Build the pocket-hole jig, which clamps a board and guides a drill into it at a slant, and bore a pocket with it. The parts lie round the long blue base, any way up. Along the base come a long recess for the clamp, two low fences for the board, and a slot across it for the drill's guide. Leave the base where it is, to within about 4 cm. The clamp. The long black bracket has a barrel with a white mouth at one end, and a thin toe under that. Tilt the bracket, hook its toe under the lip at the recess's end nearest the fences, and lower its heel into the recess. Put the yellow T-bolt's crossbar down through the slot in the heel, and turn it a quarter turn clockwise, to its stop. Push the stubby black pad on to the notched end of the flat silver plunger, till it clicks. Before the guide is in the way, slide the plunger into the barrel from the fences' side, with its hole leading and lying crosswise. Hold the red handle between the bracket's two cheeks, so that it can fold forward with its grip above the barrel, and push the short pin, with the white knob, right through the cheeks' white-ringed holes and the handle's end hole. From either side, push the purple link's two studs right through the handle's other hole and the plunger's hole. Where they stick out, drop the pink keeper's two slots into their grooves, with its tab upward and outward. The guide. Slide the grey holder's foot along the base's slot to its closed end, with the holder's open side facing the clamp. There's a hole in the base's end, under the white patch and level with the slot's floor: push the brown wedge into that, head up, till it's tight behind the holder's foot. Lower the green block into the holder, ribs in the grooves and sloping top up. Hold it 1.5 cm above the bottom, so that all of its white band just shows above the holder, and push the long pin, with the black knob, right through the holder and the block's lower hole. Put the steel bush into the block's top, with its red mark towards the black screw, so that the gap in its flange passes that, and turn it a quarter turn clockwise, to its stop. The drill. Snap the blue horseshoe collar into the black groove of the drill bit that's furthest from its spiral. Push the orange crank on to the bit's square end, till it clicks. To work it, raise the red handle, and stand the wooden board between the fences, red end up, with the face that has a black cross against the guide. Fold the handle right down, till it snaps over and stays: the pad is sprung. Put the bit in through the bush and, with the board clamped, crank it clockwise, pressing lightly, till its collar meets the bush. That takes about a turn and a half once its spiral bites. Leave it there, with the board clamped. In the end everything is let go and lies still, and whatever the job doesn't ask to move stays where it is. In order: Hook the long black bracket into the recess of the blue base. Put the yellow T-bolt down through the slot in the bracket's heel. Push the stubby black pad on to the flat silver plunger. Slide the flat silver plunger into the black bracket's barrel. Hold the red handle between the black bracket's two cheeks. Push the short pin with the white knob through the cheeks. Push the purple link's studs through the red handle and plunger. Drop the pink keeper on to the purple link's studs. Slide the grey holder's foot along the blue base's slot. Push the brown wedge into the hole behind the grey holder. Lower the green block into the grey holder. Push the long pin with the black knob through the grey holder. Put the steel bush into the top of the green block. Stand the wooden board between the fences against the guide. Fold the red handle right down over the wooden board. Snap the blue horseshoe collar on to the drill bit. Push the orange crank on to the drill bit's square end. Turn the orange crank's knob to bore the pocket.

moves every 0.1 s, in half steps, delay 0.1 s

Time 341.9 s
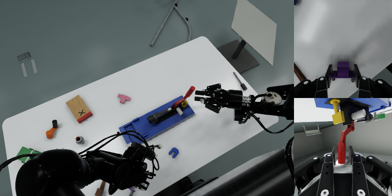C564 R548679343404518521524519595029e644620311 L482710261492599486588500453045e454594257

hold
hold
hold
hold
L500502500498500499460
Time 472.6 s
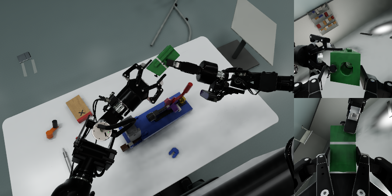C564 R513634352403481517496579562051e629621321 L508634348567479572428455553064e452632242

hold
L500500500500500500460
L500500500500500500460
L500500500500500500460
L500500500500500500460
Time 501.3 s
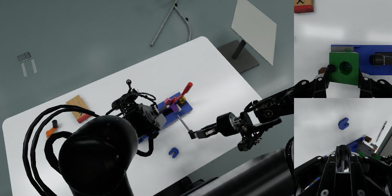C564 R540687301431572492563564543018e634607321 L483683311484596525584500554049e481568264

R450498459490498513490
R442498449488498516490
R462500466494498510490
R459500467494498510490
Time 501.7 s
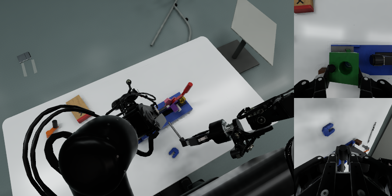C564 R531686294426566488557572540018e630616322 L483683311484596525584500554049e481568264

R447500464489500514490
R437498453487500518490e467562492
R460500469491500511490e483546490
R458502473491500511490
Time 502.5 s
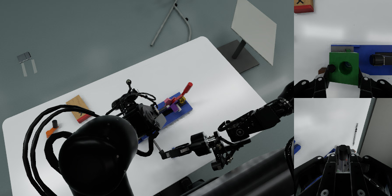C564 R511687283415549481542586529018e618632320 L483683311484596525584500554049e481568264

R463510492493500508490
R466510494493500508490e484532484
R474508494494500506490e490528482
R478506494495500504490
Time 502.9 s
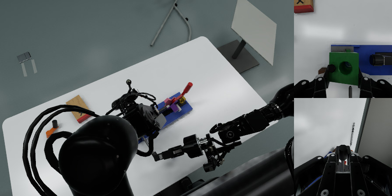C564 R505689282413544480539589525018e615637318 L483683311484596525584500554049e481568264

R481504496
R484504495498500503490
R484502495497500505490
R484504495
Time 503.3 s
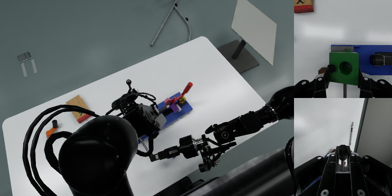C564 R502690282412542479537590524018e613640316 L483683311484596525584500554049e481568264

R484504495496500502490
R491502495e499514490
R498500496e503510490
hold
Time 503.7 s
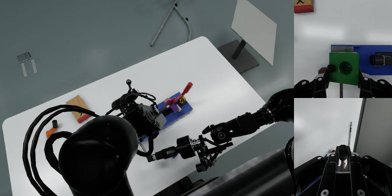C564 R500690282411541479536591522018e612641315 L483683311484596525584500554049e481568264

hold
R500500496
R500500496
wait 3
R496500502
R495500509
R494500510
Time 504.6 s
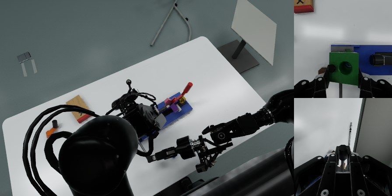C564 R499690282411541478536591522018e612642315 L483683311484596525584500554049e481568264

R494498510
R495498509
R494498510
R492498509
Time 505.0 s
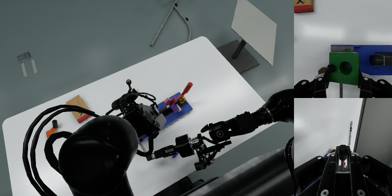C564 R499690283411541478536591522018e611642315 L483683311484596525584500554049e481568264

R493498508e501506494
R497498505e503506495
R500500504
hold
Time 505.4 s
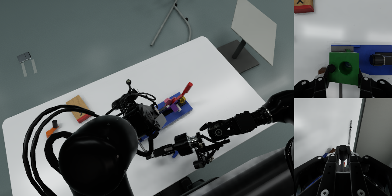C564 R498690284411540478536591522018e611642315 L483683311484596525584500554049e481568264

hold
R498500503
R497500505
R497500505
R497500505
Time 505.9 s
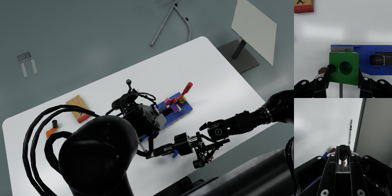C564 R498690285411541478536591522018e611642315 L483683311484596525584500554049e481568264

R498500503
hold
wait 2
R497500505
R495500509
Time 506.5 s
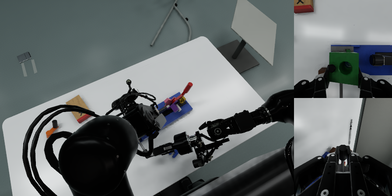C564 R497690285411540478536591522018e611642315 L483683311484596525584500554049e481568264

R494500510
R493500512
R496500507
hold
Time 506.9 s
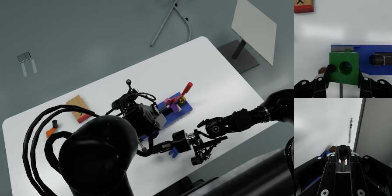C564 R496690287411540478536591522018e610642315 L483683311484596525584500554049e481568264

hold
hold
R494500510
R487500518
R484500523
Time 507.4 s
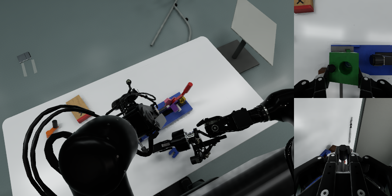C564 R495690289411540478536591522018e609641315 L483683311484596525584500554049e481568264

R485500521
R486500524e494508494
R487500522e495510492
R490500513
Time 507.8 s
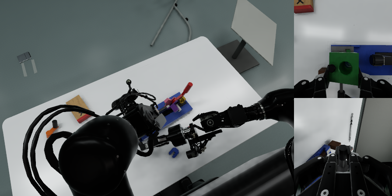C564 R492690293411540478536591522018e607642316 L483683311484596525584500554049e481568263

R491500511
R493500512
R493500512
R494500510
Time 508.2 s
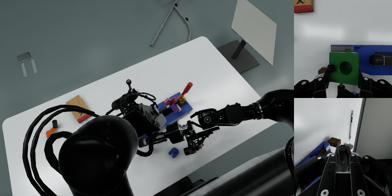C564 R491690295411540478536591522018e606642315 L483683311484596525584500554049e481568263

R494500510e500508493
R494500510e498510492
R491498511
R496500507
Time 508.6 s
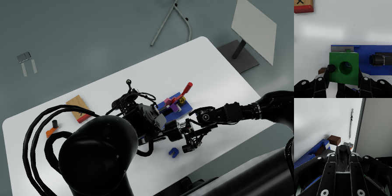C564 R489690297411540478536591522018e605643315 L483683311484596525584500554049e481568263

hold
hold
hold
R496500507
R494500510
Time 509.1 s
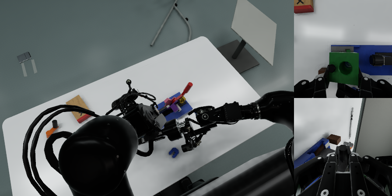C564 R489690298411540478536591522018e605643315 L483683311484596525584500554049e481568263

R492500514
R492500514
R495500509
R498500503
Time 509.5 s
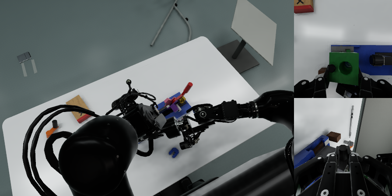C564 R488690300411540478536591522018e604643315 L483683312484596525584500554049e481568263

hold
hold
R500500500500502500514 L500500500500500500514
R500500500500502500512 L500500500500500500512
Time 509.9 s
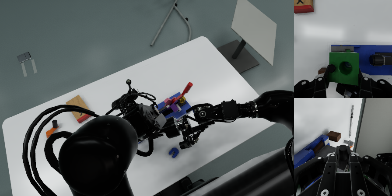C564 R488690300411540479536591522019e603643315 L483683312484596525584500554050e481568263

R500500500499500502510 L500500500500500500510
hold
hold
hold
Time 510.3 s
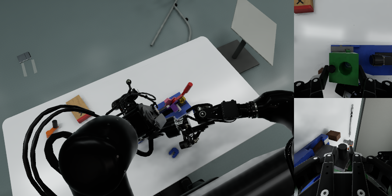C564 R488690300411540479536591522029e605642315 L483683312484596525584500554060e481567263

hold
R525488505 L505470491
R549478511 L509442485
R561472522501504498500 L493438484500502500500
R563468523501506498500 L475448483
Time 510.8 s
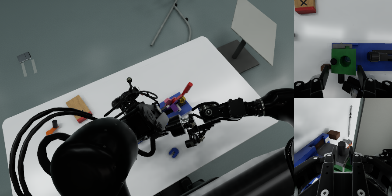C564 R495687302411540479536591522029e611640316 L484675309485596525585500553060e480562259

R551472521e560490494 L471462483499502502500
R549480527501510503470e560496485 L455480485497506501486
R551480535500516504470 L435496485497508498486
R558480539501518503483 L425502481495508497491e468496479
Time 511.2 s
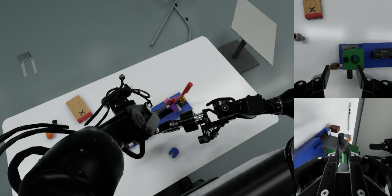C564 R505681307409539485536591520000e623638315 L474670306486596524587501549048e476557253

R539486525501510503500 L453502486e486498489
R536492526500512504500 L452504490497504501500
R543492537500518504500 L441510490497510498500
R554492546500522504500 L426518484495508497500
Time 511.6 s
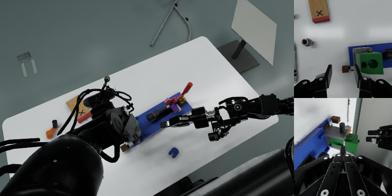C564 R514679313407536495535592516000e632635312 L463670304488597523590501543047e470558250

R534494529501514503500e536498475 L452514488
R534498529501514503500e532502473 L453516489497504498500
R540494535499520506500 L442522489494510499500
R549496543500524507500 L428526485492510498500
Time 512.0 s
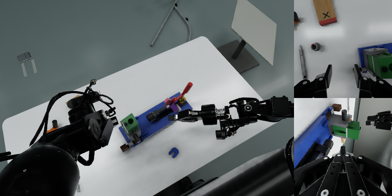C564 R522677320406533507533594512000e639634307 L452673302490597521593501537047e464561248

R533498527500514504500 L455518490495506497500
R532500528500514504500 L454522491497504498500e467528492
R539496537500518507500 L445530491497508498500
R548498545500522507500 L433538488495508497500
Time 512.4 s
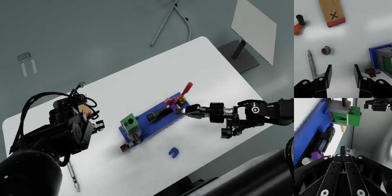C564 R529677327406528519530595508000e645632304 L441677301493598519595501531047e458567248

R532500528501514503500 L458526489495506497500
R532502528501514503500 L463536492497504498500
R540498538500518507500 L460550497497506498500
R548500545499522509500e521504468 L452562495497506498500
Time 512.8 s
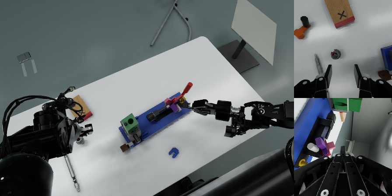C564 R536676333408524530527596505000e648631300 L432684301495598517597500526047e453575248

R529502529500514504500e514508473 L473540495
R532500533499516506500 L492518493
R543498544501522510500 L501504498
R543502542500522507500
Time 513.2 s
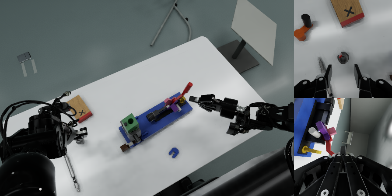C564 R544676341411519542521598502000e651632295 L428689300496599517597500524047e451580250

R537504543499522509500 L501504498
R534498548500522512500
R532502544501520510500e497528466
R511502537501514505500e490536471
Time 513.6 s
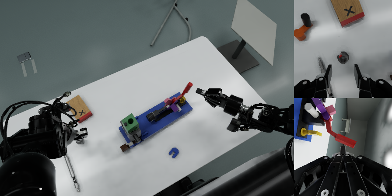C564 R550675350417513554515599500000e651635292 L429689300496599516597500524047e451580250

R493506531500510504500
R487500525500506504500
R488500521501506503500
R492500518
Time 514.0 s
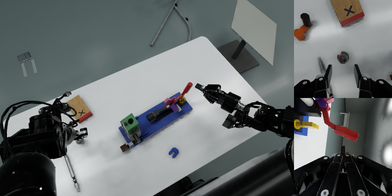C564 R549676355420511559513599499000e648640289 L429689300496599516597500524047e451581250

R491500515501504503500e487520490
R492500514e487522487
R495502513499504502500
R495502513499504502500
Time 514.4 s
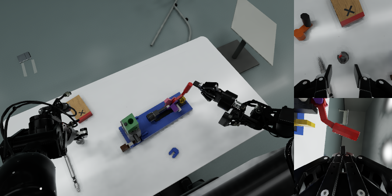C564 R547677357421510561511599498000e646643288 L429689300496599516597500524047e451581250

R497500510
R499498506
hold
hold
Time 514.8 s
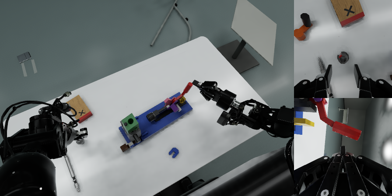C564 R547677358422510562511599498000e645644288 L429689300496599516597500524047e451582251

hold
L501518503498502499500
L499532506
L501536503497502501500
L499524502
L499518502
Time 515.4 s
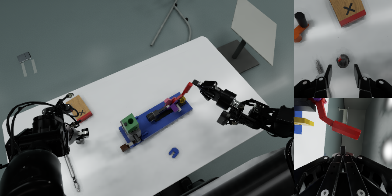C564 R547677358422510562511599498000e645644288 L428695301496599515597500523047e452586253

L499516502
L502518501
L501516503
L499516502
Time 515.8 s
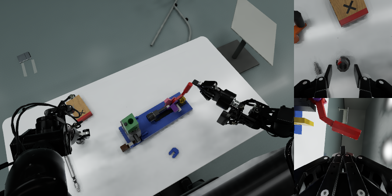C564 R547677358422510562511599498000e645644289 L428698302496599515597500523047e452588254

L501514503
L502512501
L502506501
hold
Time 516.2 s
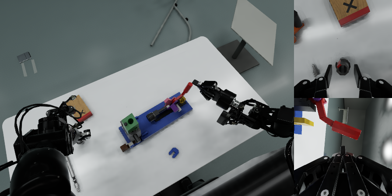C564 R547677358422510562511599498000e645644289 L428700302496599515597500523047e452590254

hold
hold
L500500500500502500460
L500500500500502500460
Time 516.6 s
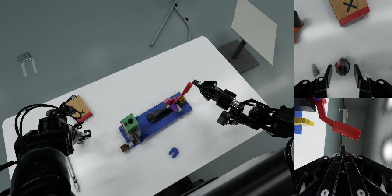C564 R547677358422510562511599498000e645644289 L428700302497599515597500522035e452590254

L498500499500500500466
L498500499500500500476
L498500499500500500476
L498500499500500500476
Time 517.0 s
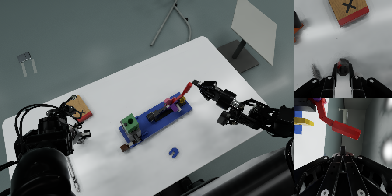C564 R547677358422510562511599498000e645644289 L428700302497599516597500522025e452589254

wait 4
L500470500
L500440500
L498450508
L499480506
hold
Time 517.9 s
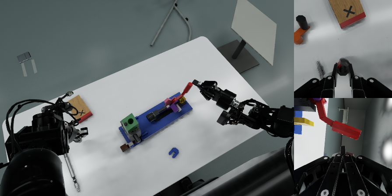C564 R547677358422510562511599498000e645644289 L428693302497599515597500522025e452585253

hold
L501496503
L501496503
hold
hold
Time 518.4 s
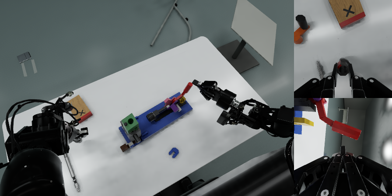C564 R547677358422510562511599498000e645644289 L428693302497599515597500522025e452583252

hold
L519466504502488497490
L538432506501476494490
L551424516504470493490
L555434517504468493490
L556446512501468491490
